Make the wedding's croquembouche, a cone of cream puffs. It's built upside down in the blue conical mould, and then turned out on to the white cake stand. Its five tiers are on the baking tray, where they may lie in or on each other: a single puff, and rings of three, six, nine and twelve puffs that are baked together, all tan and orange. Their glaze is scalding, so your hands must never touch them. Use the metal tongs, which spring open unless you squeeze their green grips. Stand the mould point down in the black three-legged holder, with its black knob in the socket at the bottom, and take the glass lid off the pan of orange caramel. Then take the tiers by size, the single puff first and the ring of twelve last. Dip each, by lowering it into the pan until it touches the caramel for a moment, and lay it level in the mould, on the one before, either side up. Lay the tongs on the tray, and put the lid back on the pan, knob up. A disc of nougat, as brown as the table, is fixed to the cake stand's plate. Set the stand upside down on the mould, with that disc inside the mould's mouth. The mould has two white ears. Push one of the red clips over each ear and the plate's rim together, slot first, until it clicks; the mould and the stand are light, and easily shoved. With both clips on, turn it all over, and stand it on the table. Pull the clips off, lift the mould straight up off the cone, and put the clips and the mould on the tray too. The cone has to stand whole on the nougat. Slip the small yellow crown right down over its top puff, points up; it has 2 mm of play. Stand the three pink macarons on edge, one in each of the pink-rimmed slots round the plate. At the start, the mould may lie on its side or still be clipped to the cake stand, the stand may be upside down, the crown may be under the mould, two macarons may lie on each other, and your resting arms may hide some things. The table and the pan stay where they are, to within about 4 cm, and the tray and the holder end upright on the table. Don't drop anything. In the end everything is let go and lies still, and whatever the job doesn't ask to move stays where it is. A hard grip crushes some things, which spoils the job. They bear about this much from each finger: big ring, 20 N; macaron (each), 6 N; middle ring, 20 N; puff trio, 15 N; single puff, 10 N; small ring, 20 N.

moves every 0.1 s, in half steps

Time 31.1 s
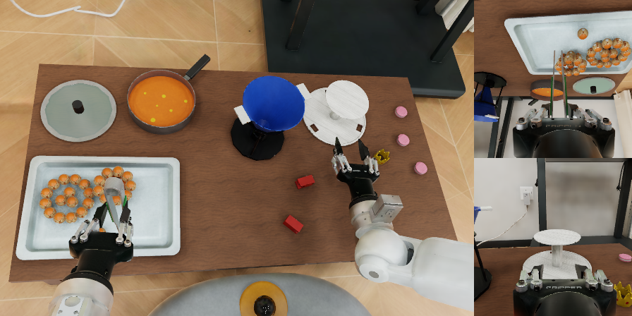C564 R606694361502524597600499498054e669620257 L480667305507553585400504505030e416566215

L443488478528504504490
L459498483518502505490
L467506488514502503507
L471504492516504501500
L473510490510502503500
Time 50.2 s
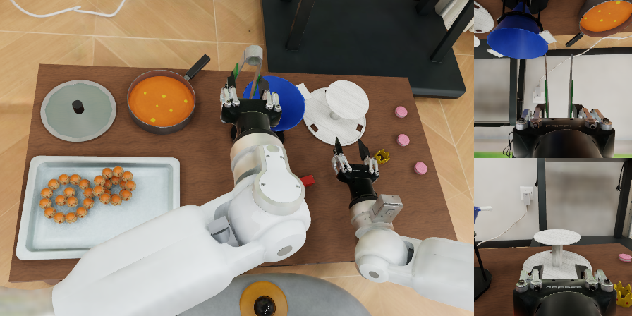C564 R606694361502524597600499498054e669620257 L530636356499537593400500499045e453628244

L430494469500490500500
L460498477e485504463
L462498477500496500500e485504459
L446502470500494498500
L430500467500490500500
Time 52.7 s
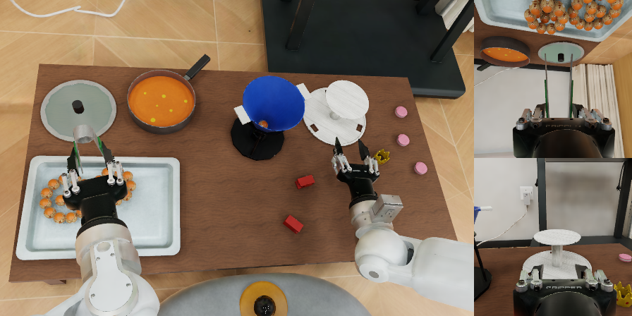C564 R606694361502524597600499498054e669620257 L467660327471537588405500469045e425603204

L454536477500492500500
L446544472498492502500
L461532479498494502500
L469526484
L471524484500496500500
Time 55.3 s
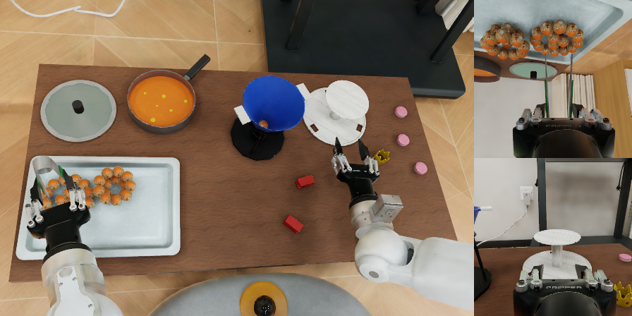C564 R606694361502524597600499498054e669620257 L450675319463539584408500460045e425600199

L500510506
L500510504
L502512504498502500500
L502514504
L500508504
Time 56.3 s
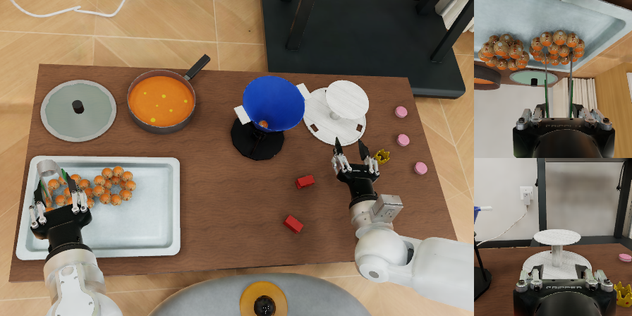C564 R606694361502524597600499498054e669620257 L450681319464540584408499461045e426603199

L500510502
L500508502e509512491
L502510504e509514491
L500512500
L500504500498500500489
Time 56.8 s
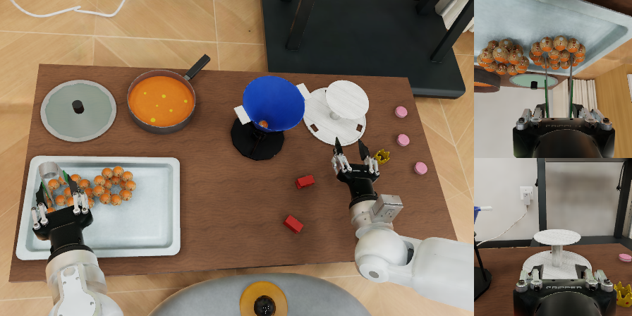C564 R606694361502524597600499498054e669620257 L450683319464540584408499461044e427605198

L500500500498500500489
L500498502500500500492
L500498502500500500493
L500498502500500500493
L500498502500500500493
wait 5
L500464500
L500430500
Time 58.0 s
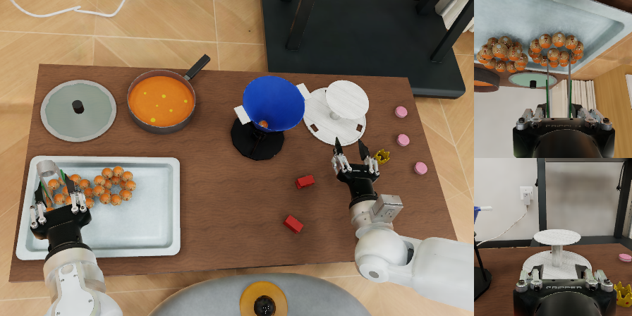C564 R606694361502524597600499498054e669620257 L449679319464541584408499461042e427604199

L517424521
L531442536502504498490
L540460553
L542476561502504500504
L544484563
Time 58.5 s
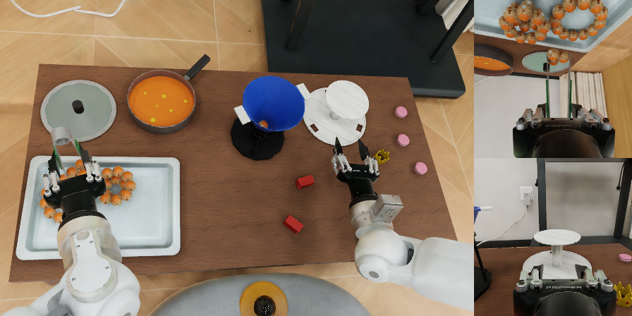C564 R606694361502524597600499498054e669620257 L458668330466541585407499463042e427606203

L525492540500502500490
L525494538500502498490
L535496549500504500504
L544490561
L527494540500502500490
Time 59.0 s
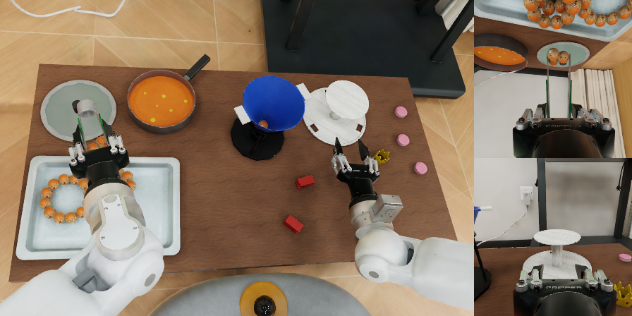C564 R606694361502524597600499498054e669620257 L466665342468541586406499466042e434616210

L525496540500502500490
L534500551500504500504
L544498561
L525498538500502500490
L525502538500504500490
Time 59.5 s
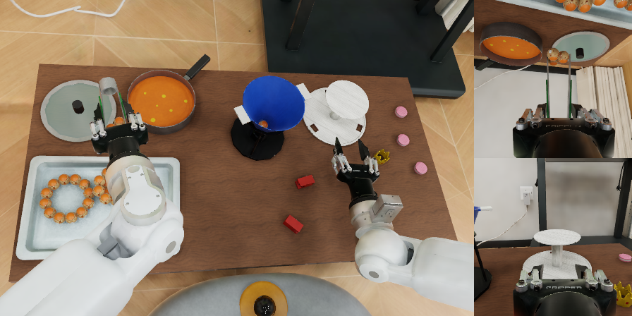C564 R606694361502524597600499498054e669620257 L473665354471541586405499468042e440623219

L534506551500504500504
L544506561e545536545
L527504540500502500490
L527508538500504500490
L534510551500504500504
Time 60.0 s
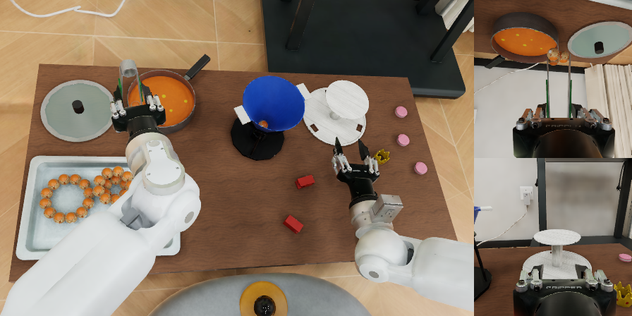C564 R606694361502524597600499498054e669620257 L481666366473541587404499471042e447629228

L544512559
L525508540500502500490
L525512538498504500490
L534516551498504502504
L542514555
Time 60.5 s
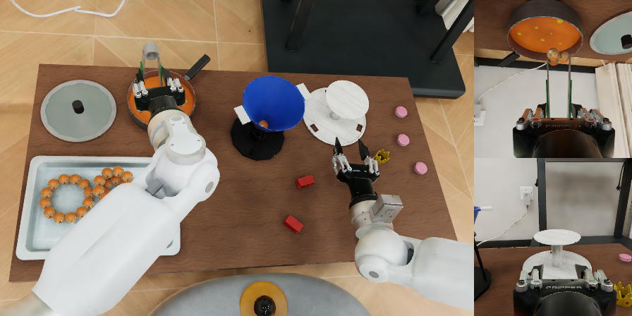C564 R606694361502524597600499498054e669620257 L490668378475541588404499473042e455632238

L524510532500502500490
L511524515
L507536511500500500504
L509540509
L508530507500502500490
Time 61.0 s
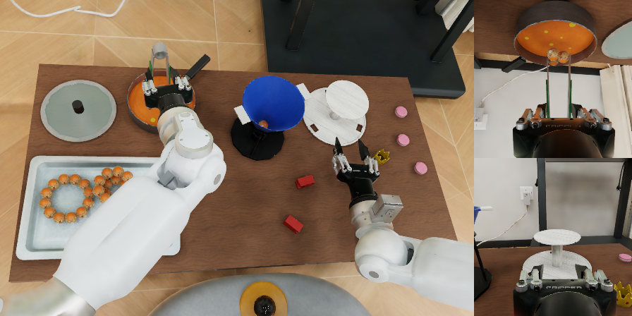C564 R606694361502524597600499498054e669620257 L493674382476541588403500474042e460634242

L504524504
L502522502500500502504
L504520500
L506518498498500500490
L504518498
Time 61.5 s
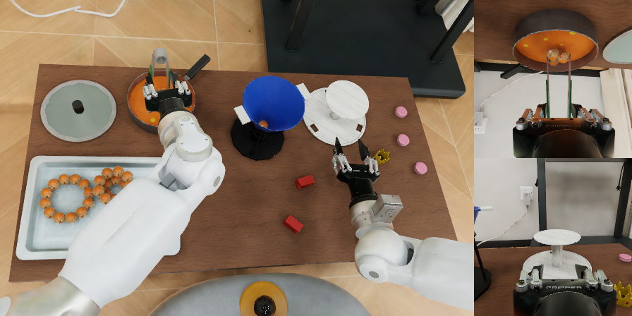C564 R606694361502524597600499498054e669620257 L493678383476541588403499474042e461634242

L504518498500502500504
L504516498
L502512498500500500490
L502508496
L504506496500500500504
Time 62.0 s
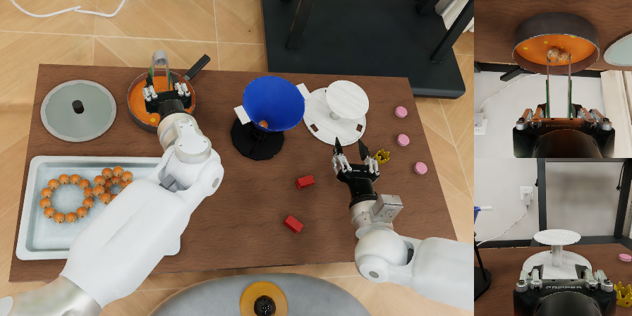C564 R606694361502524597600499498054e669620257 L493680383476540588403499474042e462634242

L504506496
L504506496498500500490
L502504498
L500502500500500500504
hold
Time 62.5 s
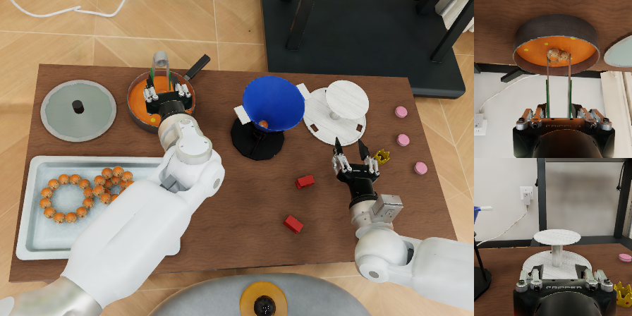C564 R606694361502524597600499498054e669620257 L493680383476541588403499474042e462635242

L502504500500500500490
L502506498
L502504498500500500504
L500504498
L500504498498500500490
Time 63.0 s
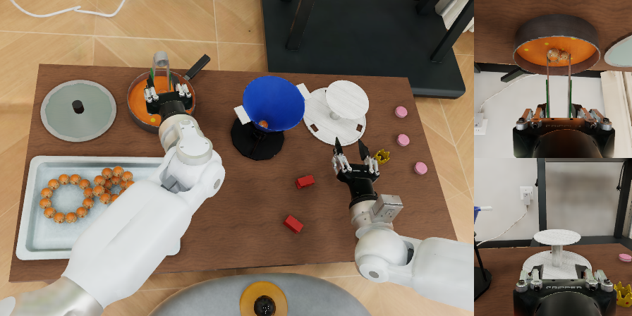C564 R606694361502524597600499498054e669620257 L493680383476540588403499474042e462635242

L500504498
L500504498500500500504
L500504500
L500504500498500500490
hold
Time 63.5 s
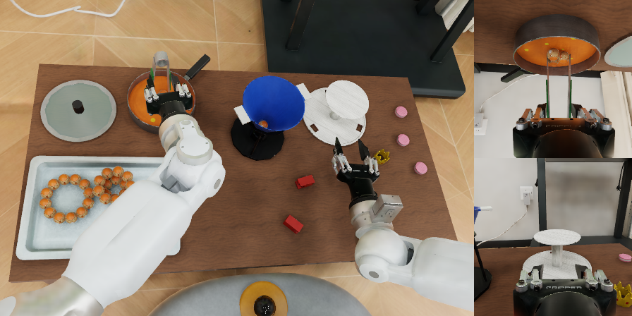C564 R606694361502524597600499498054e669620257 L493681383476541588403499474042e462635242

L500504500500502500504
hold
L500502498500500500490
hold
L500502498500500500504
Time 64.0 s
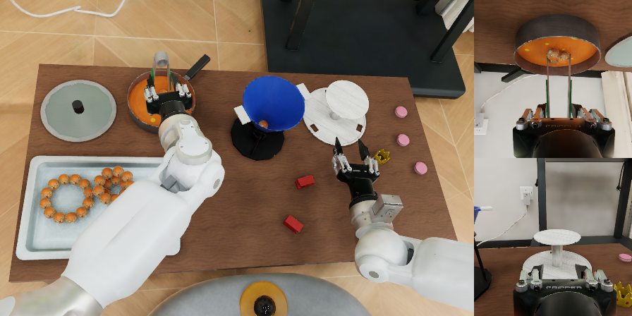C564 R606694361502524597600499498054e669620257 L493681383476540588403499474042e462635242

hold
L500502498500500500490
L502462498
L504420498500500500504
L526390502504506498500
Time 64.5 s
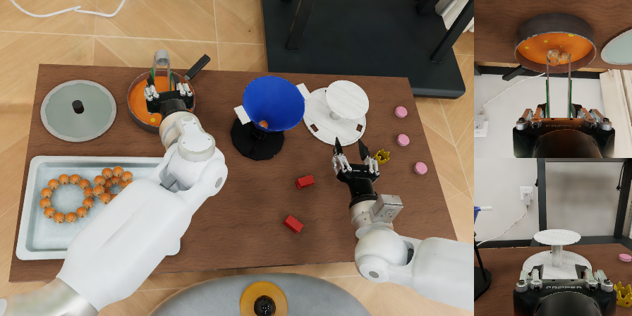C564 R606694361502524597600499498054e669620257 L495675381477543587403498475042e460634242

L548382503506510498490
L567390495506512498490
L575394491506514498504
L577398492506514498500
L581400492506514498490
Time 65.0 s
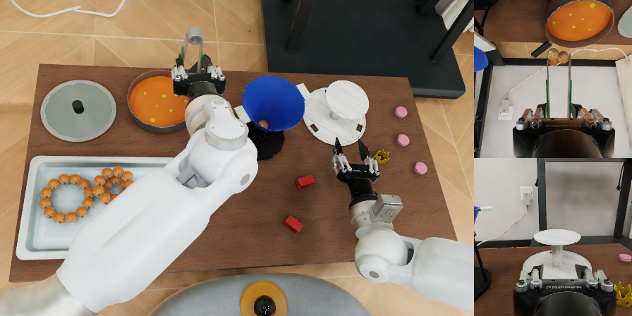C564 R606694361502524597600499498054e669620257 L511653377486543589401498486042e460632244

L585412488504514496490
L587420486504514496504
L581438488504514498500
L575454489506512498490
L561466490504508498490
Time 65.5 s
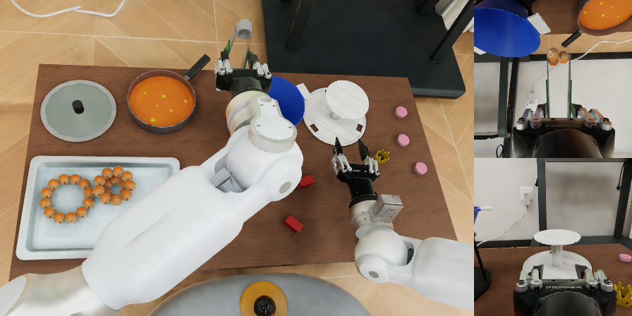C564 R606694361502524597600499498054e669620257 L531642373497542591400499497042e465633249

L563478489504510500504e512492527
L567484491504510500500e512490527
L565490491504508500490
L542488495504506498490
L532490498502504498504
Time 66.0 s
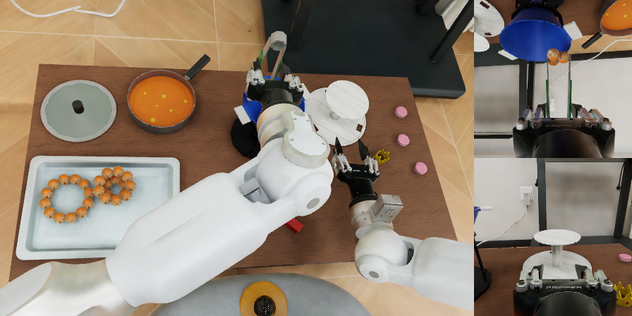C564 R606694361502524597600499498054e669620257 L545642369504542591400499505042e469633253

L530488498502504498500
L534488498504504498490e507492519
L526488500e503488520
L520488501504502500504
L518488501
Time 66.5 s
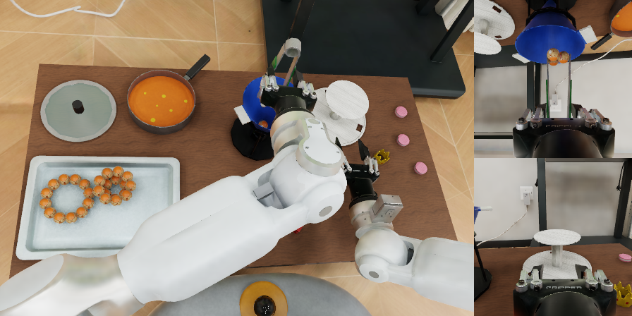C564 R606694361502524597600499498054e669620257 L552643367506542591400499507042e471632255

L514486503502502500490
L514486503
L514486505504502498504
L514486503
L508486505504500498490
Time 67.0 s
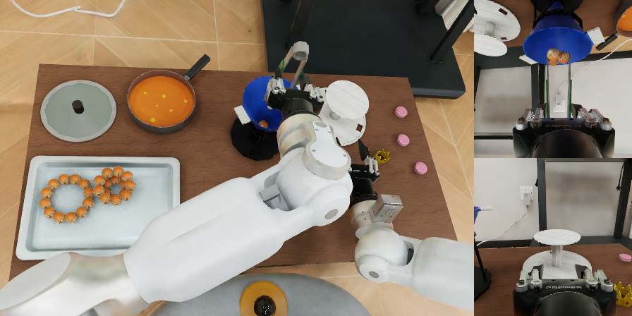C564 R606694361502524597600499498054e669620257 L555644367508542590400499509042e472632256

L504484506e497492512
L500486506502500500504e495490512
L497484508
L497484508504498500490
L497484508
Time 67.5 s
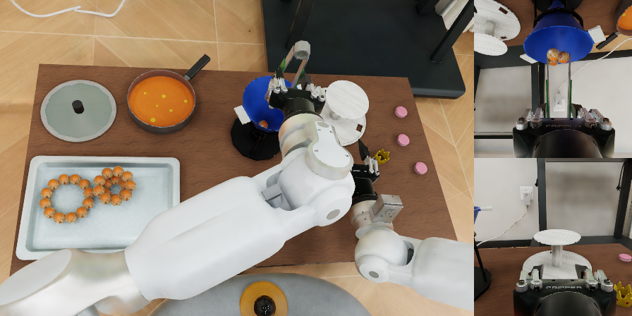C564 R606694361502524597600499498054e669620257 L555643367508542591400499509042e472632257

L500488504502500498504
L500492502
L500496502500500500490
hold
L498498500500500500504
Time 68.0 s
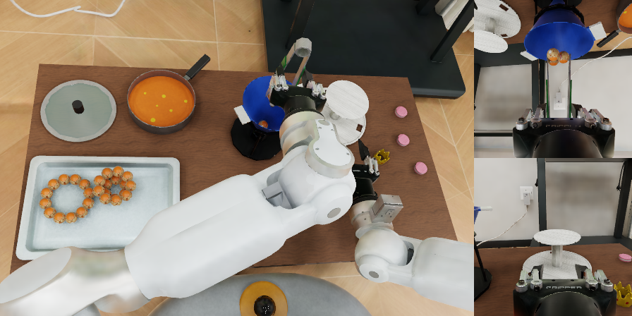C564 R606694361502524597600499498054e669620257 L555642367508541591400499509042e472632257

hold
L500500500500500500490
L500532500
L500560500500500500504
L498568496
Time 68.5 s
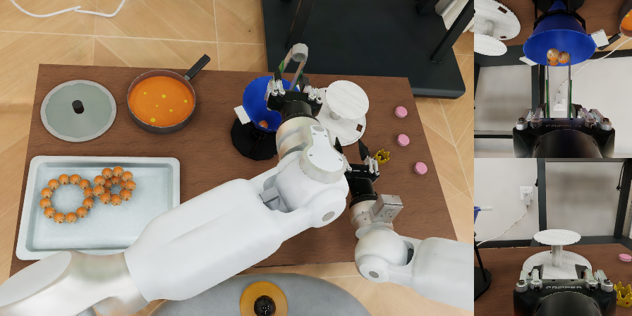C564 R606694361502524597600499498054e669620257 L555648368508540591400499509042e471632256

L498560496498500502490
L500548498
L500548496498500500504
L500540496
L500528496498500502490
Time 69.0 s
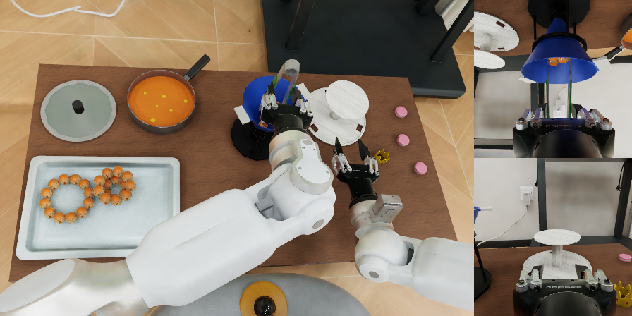C564 R606694361502524597600499498054e669620257 L555658368508541591400499509042e471634254

L500524496
L502520498500500500504
L502522496
L502522496498502500490
L502520496
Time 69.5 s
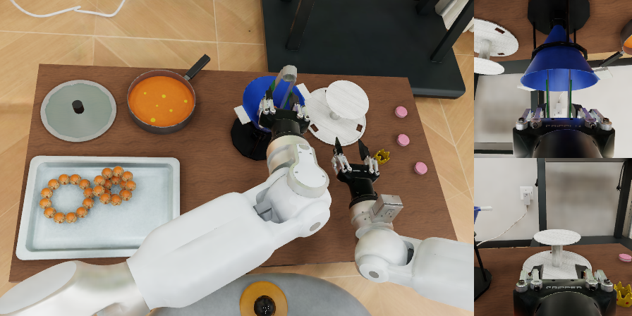C564 R606694361502524597600499498054e669620257 L555661368508541591400499509042e472634253

L500518498500500500504
L500514496
L502510496
L504504496
L504504498
L502504498
L502504496
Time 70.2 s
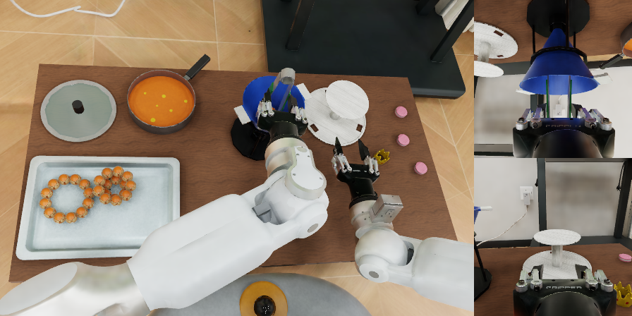C564 R606694361502524597600499498054e669620257 L555663368508541591400499509042e472634252

L502502498500500500514
hold
L500500500500500500496
L500502500500500500488
L500502500500500500490
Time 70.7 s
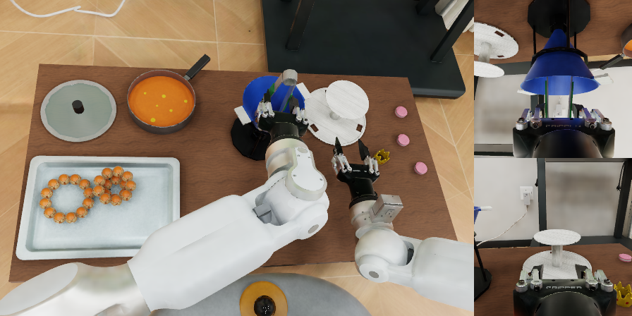C564 R606694361502524597600499498054e669620257 L555664367508541591400499509045e472634252

hold
hold
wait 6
L500476500
L500452498
L500414502
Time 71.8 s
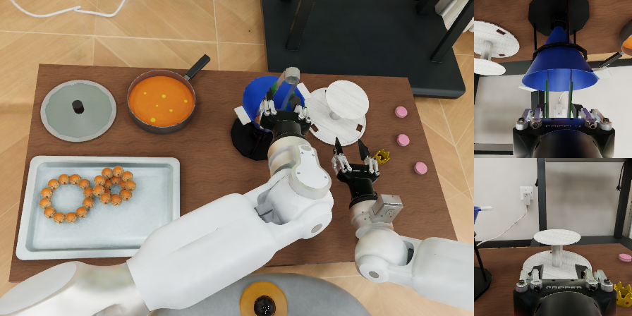C564 R606694361502524597600499498054e669620257 L555659366508542590400499509044e471634253

L498394506
L484396499
L469412488
L450448474502496500494
L440470470502496500494
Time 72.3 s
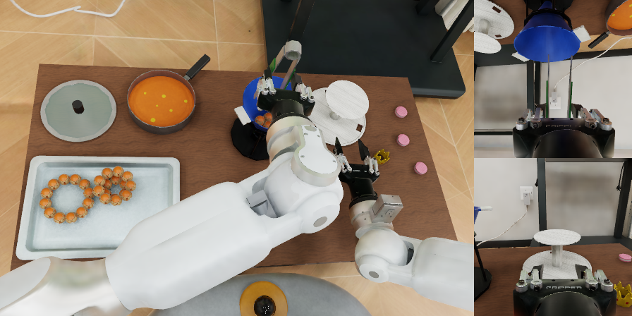C564 R606694361502524597600499498054e669620257 L548641363507541591400499508042e466631253

L438488463500498500495
L461490479
L464490477500498498500
L448490470
L434490465500496500500
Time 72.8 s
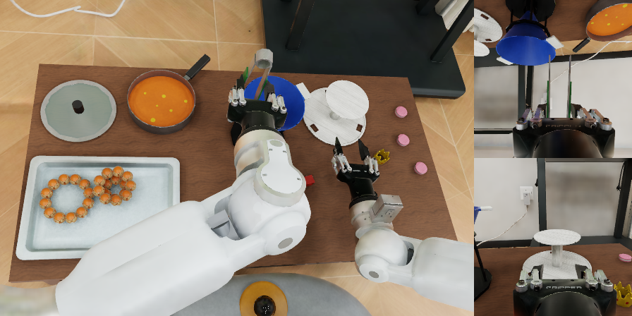C564 R606694361502524597600499498054e669620257 L535639356505541591400499506040e454628244

L436494463
L436500463500496498500
L440504466
L444510466500496500500
L442518466
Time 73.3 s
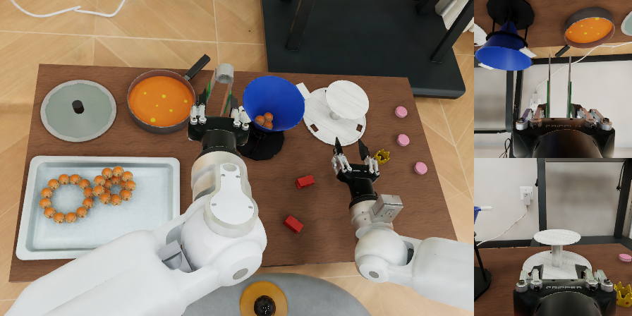C564 R606694361502524597600499498054e669620257 L519641347502541591400500503040e441622232

L446520468500496500500
L444526470
L448532470500498500500
L446538470500496502500
L450540470e475472454
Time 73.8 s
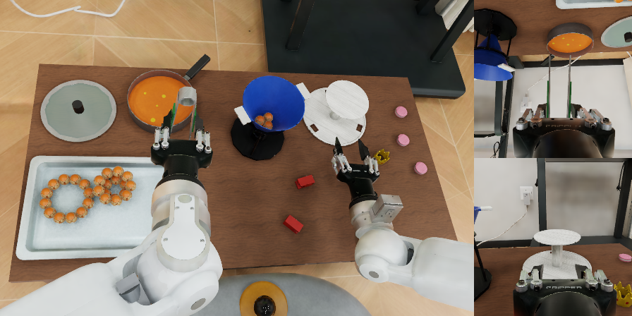C564 R606694361502524597600499498054e669620257 L506648340500540592400500500040e432613221

L450546468498496500500
L444550470
L467530484
L465530483500496502500
L460536477
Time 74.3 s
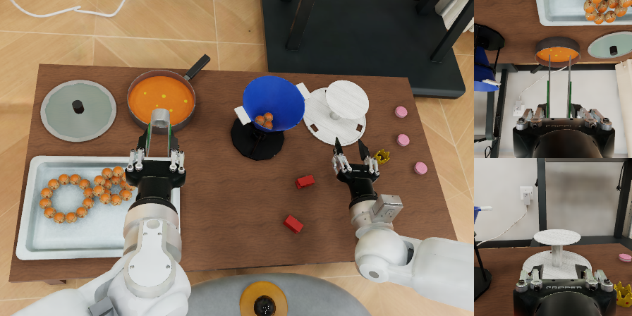C564 R606694361502524597600499498054e669620257 L496657334498540592400500497040e427607213

L452550470
L467534480
L473524486498498502500
L475522486
L475524486500498500500
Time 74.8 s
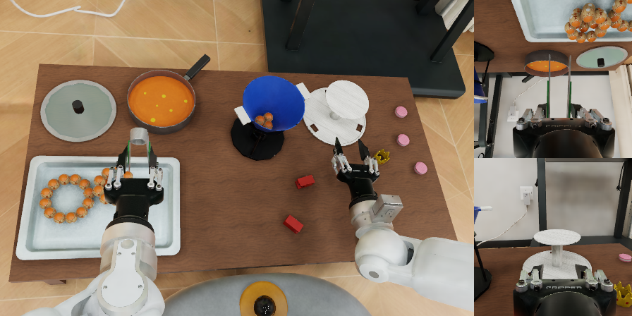C564 R606694361502524597600499498054e669620257 L488664330496540591400500496040e425602209

L479520488
L483516491
L486512493500498502500
L488512493
L488510493
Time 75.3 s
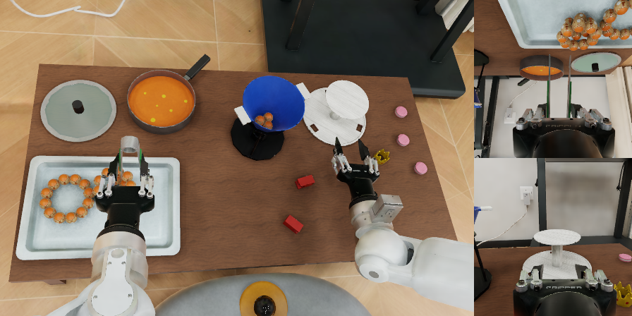C564 R606694361502524597600499498054e669620257 L484668328495540592400500495040e424600208

L488510493
L488510495
L492506497
L496502500
hold
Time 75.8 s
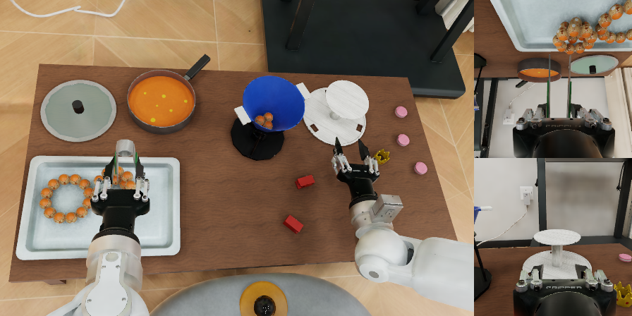C564 R606694361502524597600499498054e669620257 L483669327495540591400499495040e424600207

hold
L502516500498498500500
L502528500
L502530498496498500500
L500524500
L502520500
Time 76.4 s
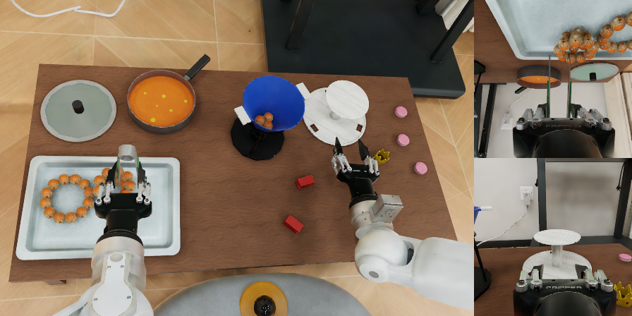C564 R606694361502524597600499498054e669620257 L483675327494542591400499494040e425603208

L500518500
L500516500
L500516500
L500516500
L500512500
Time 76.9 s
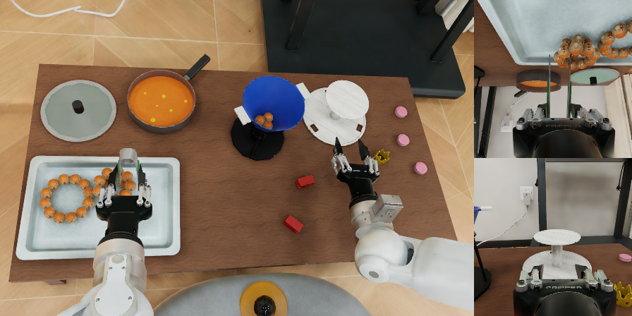C564 R606694361502524597600499498054e669620257 L483679327494542591400499494040e426605208

L500506500500500500481
L502500500500500500481
L502500500500500500486
L500500500500500500488
L500500500500500500488
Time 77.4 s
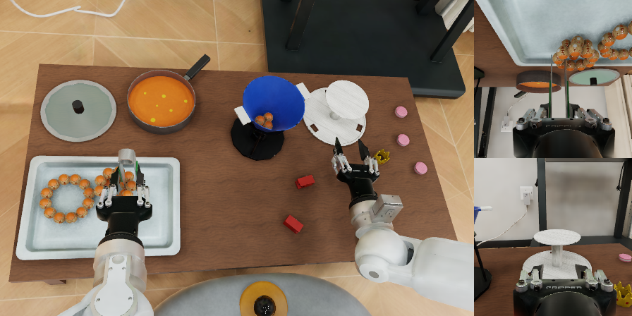C564 R606694361502524597600499498054e669620257 L483679327494542591400499494034e426605207

L500500500500500500488
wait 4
L502478498
L502456496
L520460477500510498490
L535478460500518498490
L542496443498522500490
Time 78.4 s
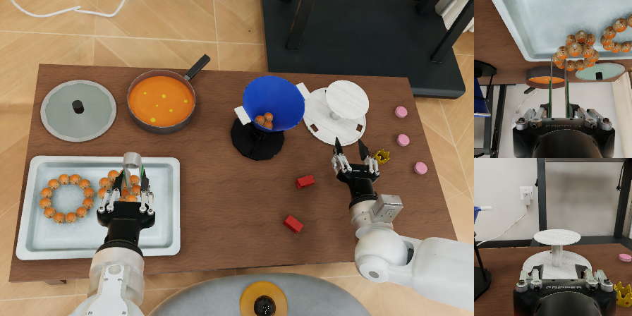C564 R606694361502524597600499498054e669620257 L488673321502542591400500502034e423598206

L545502439498524498490
L527504460498514498490
L523506462498512500490
L531504460500516498490
L525508464500514498490
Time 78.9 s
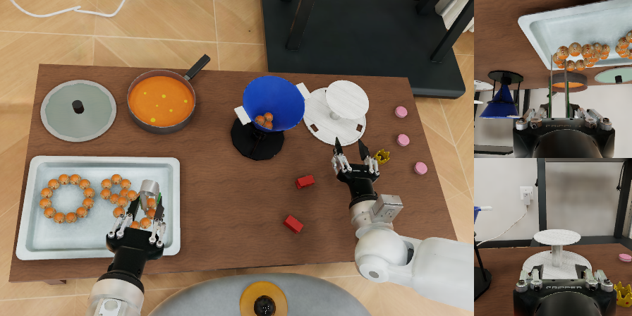C564 R606694361502524597600499498054e669620257 L496674310516543589402501517034e421591204

L511520481500506500490
L503528492
L502530496
L502522498
L500518500
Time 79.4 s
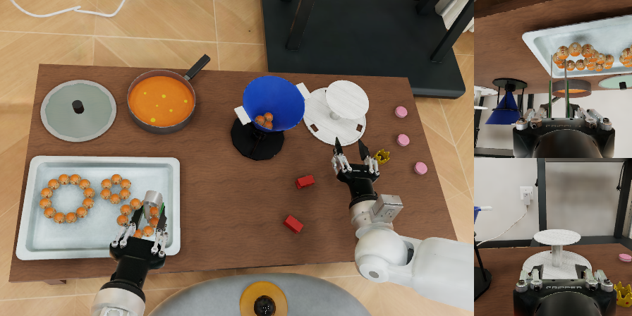C564 R606694361502524597600499498054e669620257 L497680308517543589402501519034e422594203

L500514500
L500514500
L502514500
L500514500
L500510500
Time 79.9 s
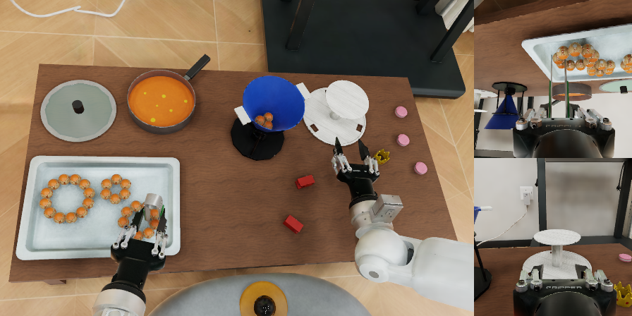C564 R606694361502524597600499498054e669620257 L497683308517543589402501519034e423597203

L500506500
hold
L502500500500502500505
hold
hold
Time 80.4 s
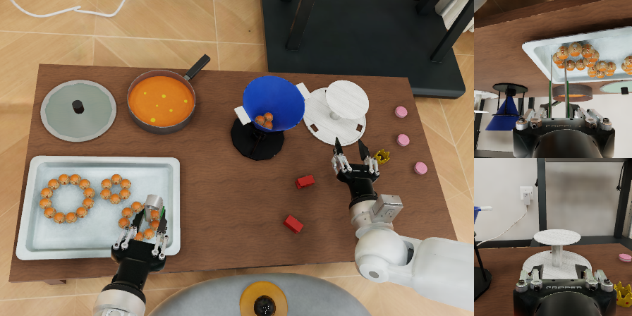C564 R606694361502524597600499498054e669620257 L497684308518543588402501519034e423597203

hold
hold
L498498502500500500514
hold
L500498502500500500496e503502492
L502498502500500500487e503504492
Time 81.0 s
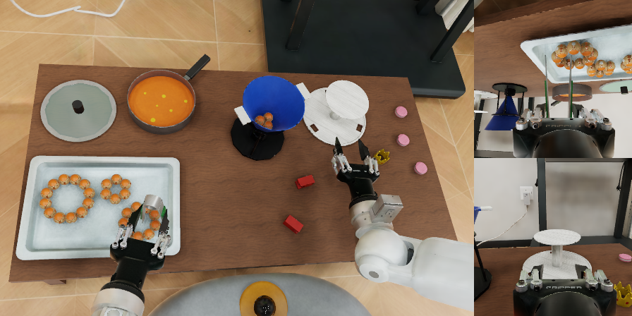C564 R606694361502524597600499498054e669620257 L497684308518543588402501519042e423597203

L502500498500500500489
L502500498500500500495
hold
hold
hold
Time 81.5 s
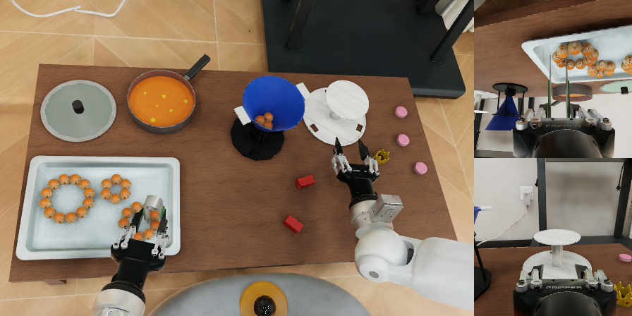C564 R606694361502524597600499498054e669620257 L497684308518543588402501519036e423597202

hold
hold
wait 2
L498474500
L498448502
L480440523502492500500
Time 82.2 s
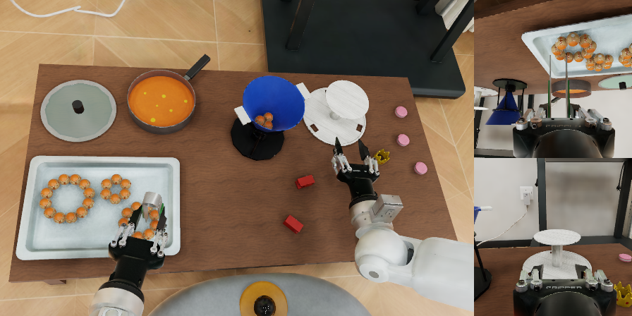C564 R606694361502524597600499498054e669620257 L496678308516544589402501518036e422594203

L465446542502484500500
L454462555502482500500
L456476553504482500500
L459486545504484502500
L469500536502488500500
